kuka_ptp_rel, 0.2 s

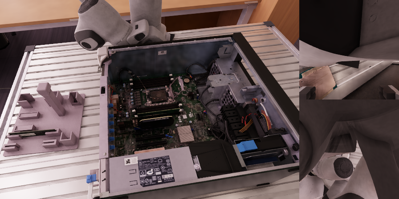R joints -50 37 3 -163 -144 200 -59, 93 46 28, -23 57 -79, -24 75 62, 78. Camera 595 219 510, -55 -20 -81, -32 95 -1

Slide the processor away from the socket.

PTP_REL {A1 0.42, A2 0.53, A3 1.11, A4 -0.77, A5 0.24, A6 -1.43, A7 -0.16}
